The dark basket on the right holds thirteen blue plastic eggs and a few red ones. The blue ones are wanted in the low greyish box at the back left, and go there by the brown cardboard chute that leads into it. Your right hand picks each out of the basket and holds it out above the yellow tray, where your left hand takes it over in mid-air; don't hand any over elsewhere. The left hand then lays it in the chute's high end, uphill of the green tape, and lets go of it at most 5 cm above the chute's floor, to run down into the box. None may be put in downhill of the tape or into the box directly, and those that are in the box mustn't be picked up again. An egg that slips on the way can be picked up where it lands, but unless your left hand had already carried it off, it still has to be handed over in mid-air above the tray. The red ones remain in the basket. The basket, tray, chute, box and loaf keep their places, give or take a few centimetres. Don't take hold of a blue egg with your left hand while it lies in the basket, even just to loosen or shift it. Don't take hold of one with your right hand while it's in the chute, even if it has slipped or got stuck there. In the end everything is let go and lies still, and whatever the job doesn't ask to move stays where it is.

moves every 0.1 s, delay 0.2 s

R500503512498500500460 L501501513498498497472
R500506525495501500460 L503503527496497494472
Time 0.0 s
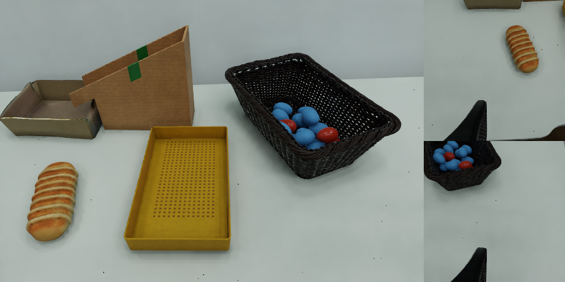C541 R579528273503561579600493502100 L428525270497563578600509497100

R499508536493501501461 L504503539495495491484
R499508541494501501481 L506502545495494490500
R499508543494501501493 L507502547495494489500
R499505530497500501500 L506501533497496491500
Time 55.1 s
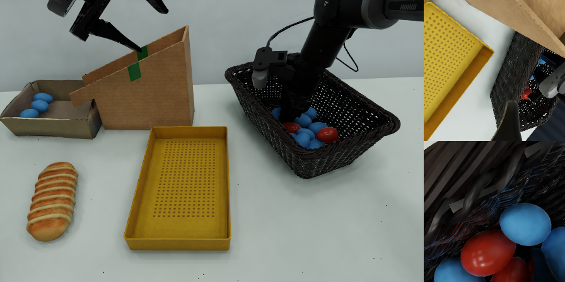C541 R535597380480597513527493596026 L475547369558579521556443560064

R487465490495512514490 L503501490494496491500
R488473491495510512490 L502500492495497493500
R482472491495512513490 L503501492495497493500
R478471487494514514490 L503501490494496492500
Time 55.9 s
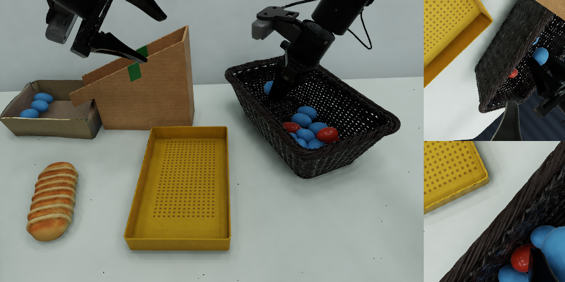C541 R527580373461592509547512587026 L477548363568570519539443572064

R472477491497512514490 L503501492495497493500
R469476488496514515490 L504501490494496492500
R476480491497512512490 L504501492495497493500
R472479491497513513490 L505502491494497492500
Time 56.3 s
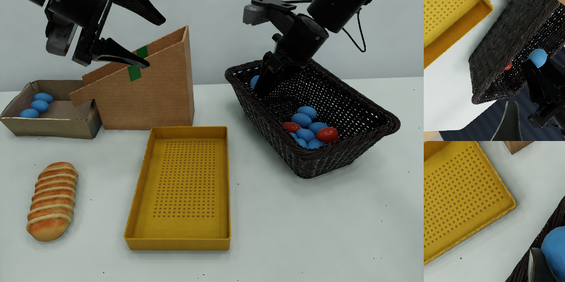C541 R519575368451587509556523580026 L477549361573566519531443576064

R470478489497514515490 L505502490494496491500
R476482492497512512490 L504501491495497492500
R473480491497512513490 L505501491495497492500
R470478489496514515490 L505501490494497491500
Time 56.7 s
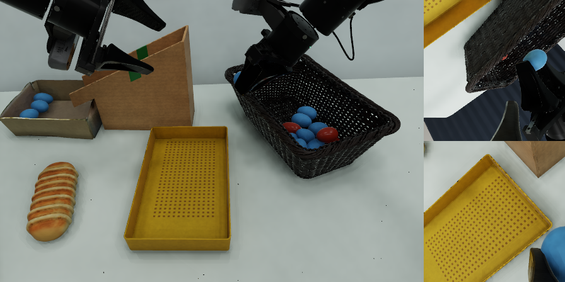C541 R510570362441580511562536570026 L479550358577561519522446581064

R477481492497512512490 L505501491495498492500
R473479491497513513490 L507501491494498491500
R471478489496514514490 L509502490494497490500
R478481493497511512490 L508501491494498492500
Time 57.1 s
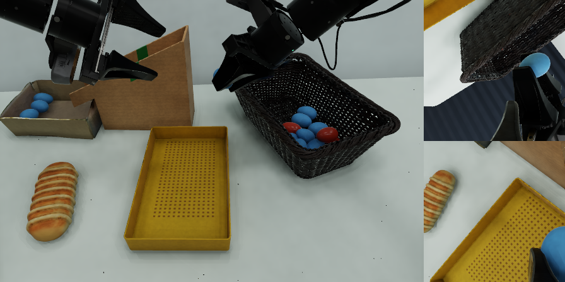C541 R501566358433573515565548559026 L479551356580556520514449585064

R477480493498511512490 L509502491495499492500
R477480492498510511490 L510502492496500493500
R478481493498511511490 L510503492496500493500
R484485496499508508490 L509502492496501495500
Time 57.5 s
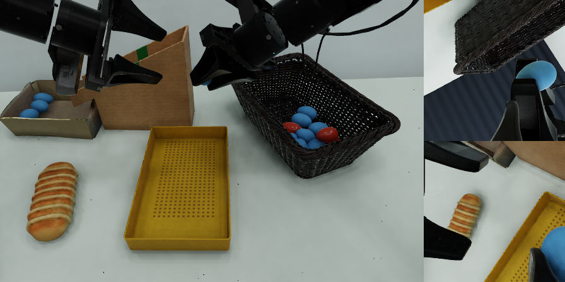C541 R492561354427565520565559548026 L481551354583551522506452588064

R488486497500506506490 L510503493497502496500
R490486498500505505490 L510504493497503497500
R491487499500505504490 L510504493498503497500
R492488500501505504490 L510505494498503498500
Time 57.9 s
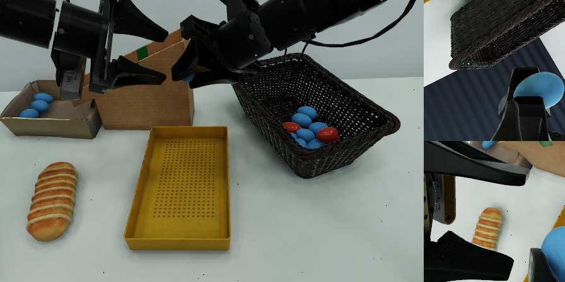C541 R486558351423559524564566540026 L482551354584549523503453588064

R492489499501504503490 L509504494498503498500
R493490499501503503490 L508505494498503498500
R494489499501503503490 L508505495498503498500
R495490499500503503490 L508504495498502498500
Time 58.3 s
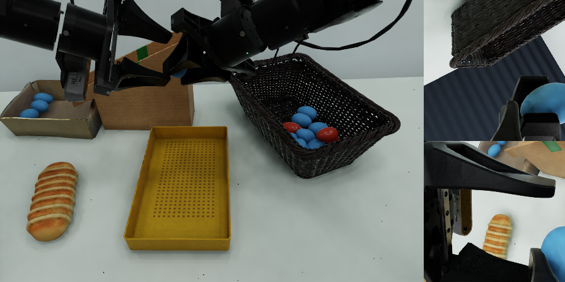C541 R484555350422557527563569536026 L483552353585548523503453588064

R496491500501503502490 L508504495498502498500
R498493501 L507503496498502499500
R499494502 L505504496498502499500
R500494502 L505504496498502499500
